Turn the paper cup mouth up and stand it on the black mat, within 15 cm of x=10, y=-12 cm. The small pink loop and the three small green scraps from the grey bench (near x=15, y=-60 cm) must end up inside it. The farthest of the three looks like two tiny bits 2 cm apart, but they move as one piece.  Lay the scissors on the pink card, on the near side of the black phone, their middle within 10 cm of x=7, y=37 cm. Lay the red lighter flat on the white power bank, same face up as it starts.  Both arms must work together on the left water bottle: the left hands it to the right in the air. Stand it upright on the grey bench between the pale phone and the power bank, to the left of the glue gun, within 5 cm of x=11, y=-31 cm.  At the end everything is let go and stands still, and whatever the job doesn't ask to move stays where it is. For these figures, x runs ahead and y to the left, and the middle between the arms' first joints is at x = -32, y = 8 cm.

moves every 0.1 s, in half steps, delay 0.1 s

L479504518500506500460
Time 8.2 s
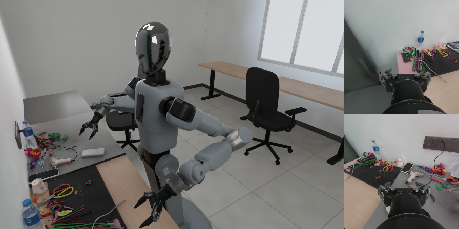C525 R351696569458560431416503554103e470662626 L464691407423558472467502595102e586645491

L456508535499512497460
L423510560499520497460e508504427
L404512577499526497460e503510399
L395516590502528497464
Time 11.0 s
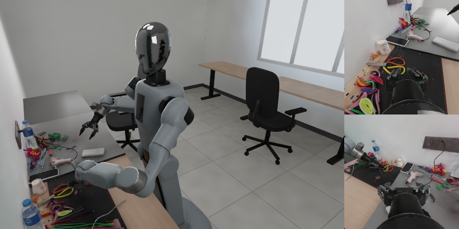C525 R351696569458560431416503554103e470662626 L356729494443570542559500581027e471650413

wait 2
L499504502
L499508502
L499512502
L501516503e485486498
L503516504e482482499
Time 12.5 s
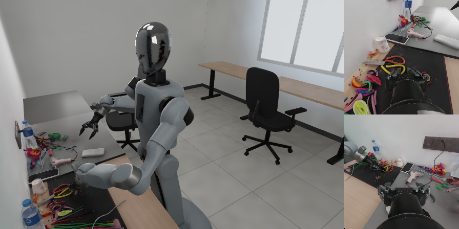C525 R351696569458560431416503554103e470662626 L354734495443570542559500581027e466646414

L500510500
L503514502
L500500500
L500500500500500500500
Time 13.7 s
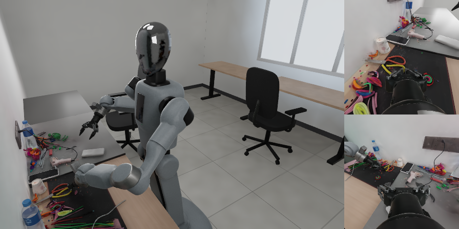C525 R351696569458560431416503554103e470662626 L354734495442570542559500581009e466646414

L492426502e495462481
L490462506
L503498504
L497496501
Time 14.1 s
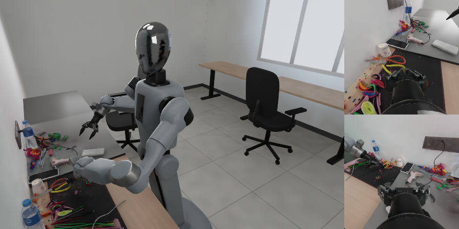C525 R351696569458560431416503554103e470662626 L354725495442570542559500581009e466641411

L497494501
L497496501
L497496501
L497496501
L498496499
L498498499
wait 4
L524484495
L549468490
L582452477
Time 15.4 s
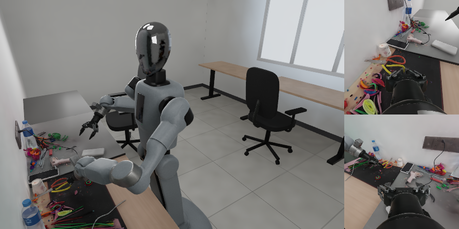C525 R351696569458560431416503554103e470662627 L358722493442570542558500581009e471639407

L606444470e583454436
Re501486514 L616460448e602446435
Re501482514 L615474440500506500493
R489508474503502499484 L614492426
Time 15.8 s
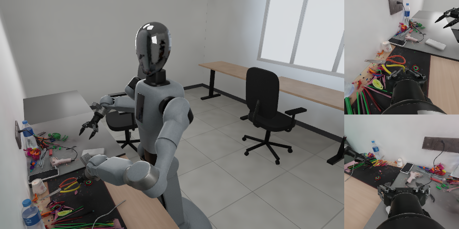C525 R351696569458559431416503554103e470662627 L376714483442570542559500581009e487631397

R476512448503506499484 L605496419
R463516406503508499488 L607504415
R452522384504510497500 L607504415e634468494
R450520367504508497500e411496524 L603504413500502500493e632470505
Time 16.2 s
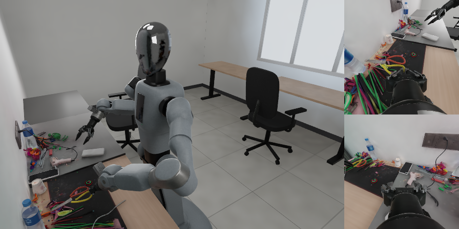C525 R344701554454563437420503560087e461663627 L400714462443570542560501580008e515621391

R447520368505510498500e369430583 L602504415
R456534373509508496500 L602504410
R459544372511510492500e316428540 L604508411499502497493
R456544373511510492500e315460491 L603508409
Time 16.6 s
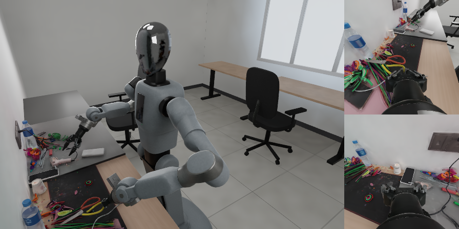C525 R333704531450564442426503567087e440658633 L419714447443570544561500579008e537614394

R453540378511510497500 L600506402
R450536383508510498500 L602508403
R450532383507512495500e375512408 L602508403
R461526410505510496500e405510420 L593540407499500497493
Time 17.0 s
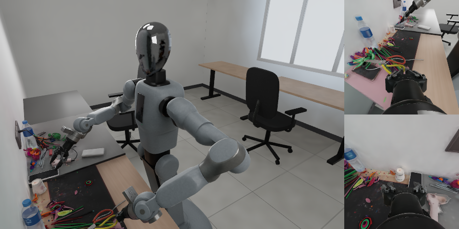C525 R321711504447570452433500575087e408658622 L442714426443570544562501578008e553606400

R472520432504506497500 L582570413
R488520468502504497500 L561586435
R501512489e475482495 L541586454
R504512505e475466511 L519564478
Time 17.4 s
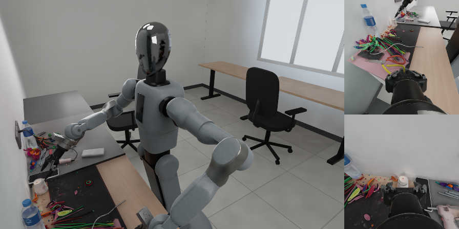C525 R317713494446570453435500576087e398659612 L452726413444570544563501578008e555606401

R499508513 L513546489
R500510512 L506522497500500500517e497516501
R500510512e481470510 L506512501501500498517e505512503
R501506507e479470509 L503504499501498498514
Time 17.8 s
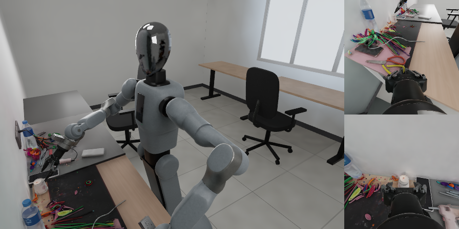C525 R318714494447570453435501576087e395655613 L454733411444570544563501578020e551610399

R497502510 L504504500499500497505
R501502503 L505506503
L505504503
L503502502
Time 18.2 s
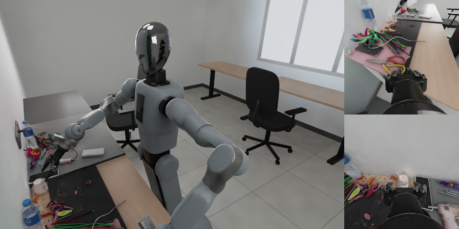C525 R317714495446571454435500576087e393653614 L454734411444571544563501578024e551610399

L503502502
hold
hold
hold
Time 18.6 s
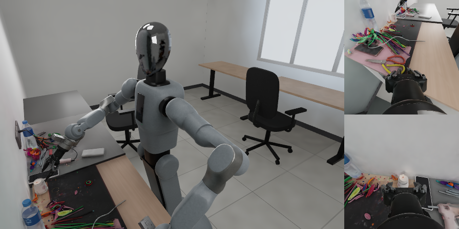C525 R317714495446571454435500576087e393652614 L454734411445571544563500578024e552609399

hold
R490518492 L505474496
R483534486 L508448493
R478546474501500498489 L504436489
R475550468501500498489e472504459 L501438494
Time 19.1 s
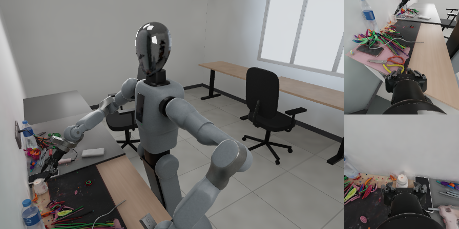C525 R314718494446571455435499576086e392653612 L456728410445571544562500578024e555607401

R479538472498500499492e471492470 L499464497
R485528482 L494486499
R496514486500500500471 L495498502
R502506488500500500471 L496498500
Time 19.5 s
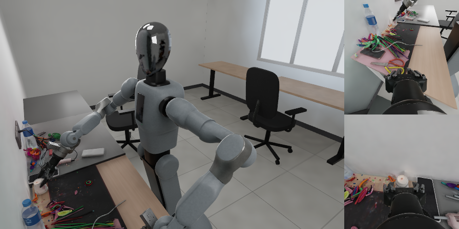C525 R310725491446571455436499577069e387653607 L457722410445571544563500578024e558604403

R504502489498498499480e484484496 L496498500
R503502490498498499493e480478498 L496498500
R497502501502500501493
R499504502502500501493
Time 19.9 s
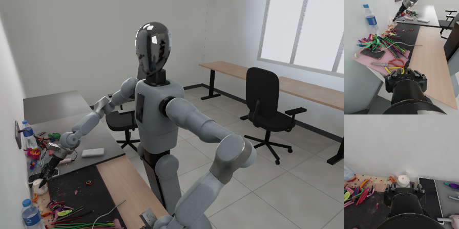C525 R310725490446571454435500576056e386651607 L457722410445571544563500578024e558604402

R511476501497500496490 L477490517513492501540
R524448502494500494490e490462526 L455482532526486498540
R538422501474504485490e503450552 L427476553542482494540
R556420494456508476490 L406468562552476492539
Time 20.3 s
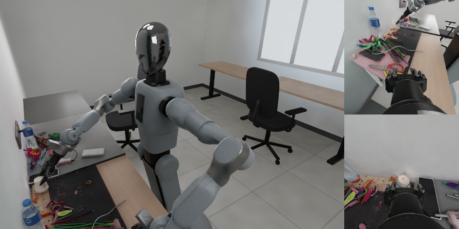C525 R315716489450570449437511577056e387647612 L448718417442563551554483582065e553607400

R559440496450510470490 L396464568554474493527
R559456492448510469490 L400464568555474492515
R557466493451510468490 L400466573557476493500e457562490
R557468493449510467490 L400468573557474493500e461568497
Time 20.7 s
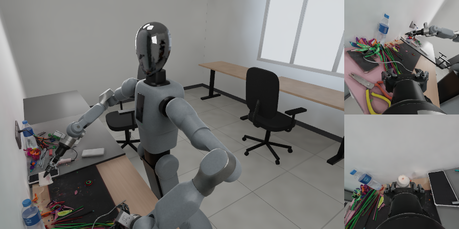C525 R326705486459558430447548570056e392642622 L428710430434545560539451578092e544616397

R555466492449512467490 L401468571557472493500
R556470494452512467490e539508529 L403468572557474493500
R558468491449510467490e543518522 L401468575559476492500
R558468486446510465490 L400468577559476492500
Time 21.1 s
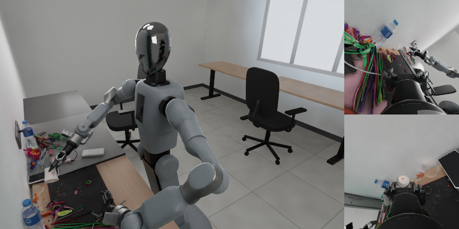C525 R337696484465537414467581549056e399642628 L406702444423522560521420556092e535629397

R561472486449510465504 L401468575557474493500e465586526
R556472485452510467500 L403466576557474493500e468594537
R546480487462508474490 L403462576557474493500
R535486490472506480490e535536494 L403464572554474493500
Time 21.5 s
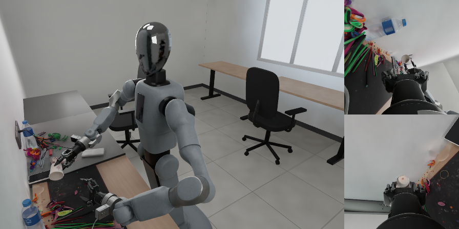C525 R348688481464510407492599514055e407648630 L381694461412501547507401516092e525648403

R517494494485504490504 L427472558544482495500
R507498495496502495500 L448482544531488497500e476560544
R499500497501500498490 L473494515513492498500e494534527
L495502504
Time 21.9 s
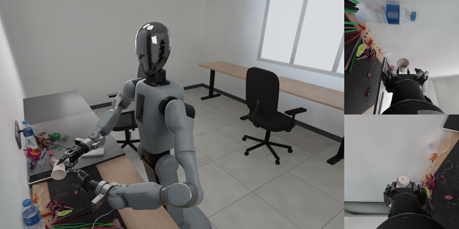C525 R351687481463506407496600508055e411651629 L370689470408493538505400493092e519659409

R499502497500500500504 L501504494
L501504498
R500504500501500498490 L503504499
L503504499
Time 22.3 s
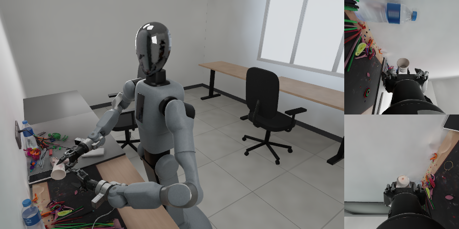C525 R350687481463506407496600508055e410651629 L370689470407493537504400493092e519660410

R500502500500500500504
hold
R500500500500500500490
hold
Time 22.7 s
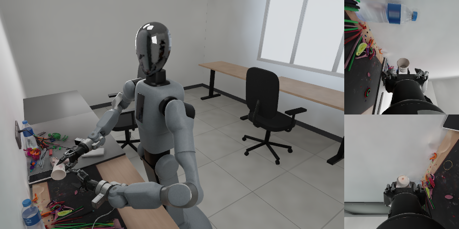C525 R351687481464506407497600508055e410651629 L370690470407494537504400493092e519661410

R500500500500500500504
L476500510
R500500500500500500490 L454500518
L433496527
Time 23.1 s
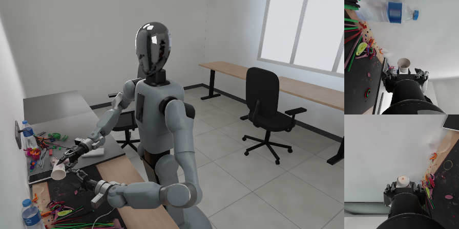C525 R350687480464506407497600508055e410651629 L366690472407494537504400493092e515662412

R500500500500500500504 L425500525
L439498519500500500490
R500500500500500500490 L458500509500498500490e471520523
L478502502500498500469e490514515
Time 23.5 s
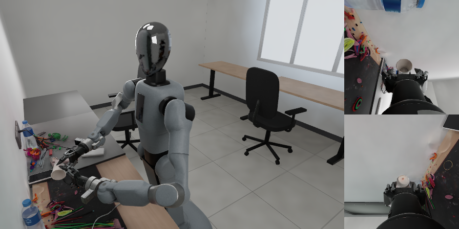C525 R350687480464506407497600508055e410651629 L354689476407493536504400493085e506667416

R500500500500500500504 L492502502501500498474
L498504499501500498483
R501498498500500500490 L500502500500500500494
L500502500500500500494
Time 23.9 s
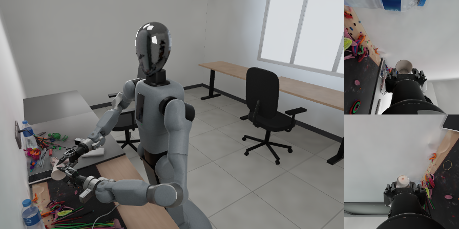C525 R350688481463507407497600508055e410651629 L353689477407493536504400493065e505668417

R501498498500500500504 L498502499500500500494
R502498501500500500522 L500502500500500500504
R502498501500500500521
R503498504500500500516
